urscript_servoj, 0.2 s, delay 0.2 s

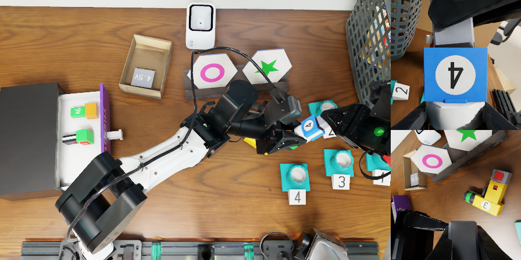R joints -24 68 72 -68 -38 10, 271 -253 279, 57 42 -70, -19 -77 -61, 18. L joints -47 107 69 18 47 -4, 253 -202 227, -10 -97 -24, -96 2 29, 39. Camera 26 34 900, 33 -2 -94, 0 -100 2
servoj([-0.4231, 1.1792, 1.2505, -1.1796, -0.6701, 0.1740]) # right
rq_move(207) # right
servoj([-0.8259, 1.8639, 1.2054, 0.3191, 0.8174, -0.0666]) # left
rq_move(152) # left

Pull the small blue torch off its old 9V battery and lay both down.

servoj([-0.4778, 1.2236, 1.3617, -1.1790, -0.6593, 0.1504]) # right
rq_move(255) # right
servoj([-0.8214, 1.8792, 1.1621, 0.3087, 0.8310, -0.0576]) # left
rq_move(255) # left
